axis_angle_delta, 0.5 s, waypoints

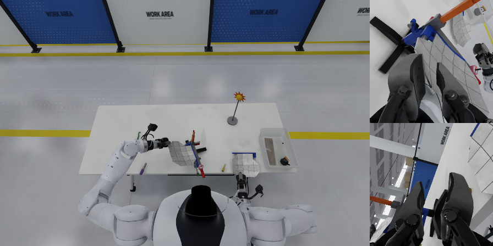R 335 -281 98, 100 -3 8, 7 -30 -95, 27. L 478 161 254, 38 -81 -43, -47 -58 67, 13. Camera -94 26 1335, 55 3 -84, 2 -100 -3

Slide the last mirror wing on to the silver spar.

right position: -2.9 -7.1 -9.2; rotation: 0.41 0.15 -0.90 24.0; gripper: 2.6
left position: 2.1 -5.9 -0.1; rotation: 0.23 -0.81 -0.54 13.2; gripper: 1.3
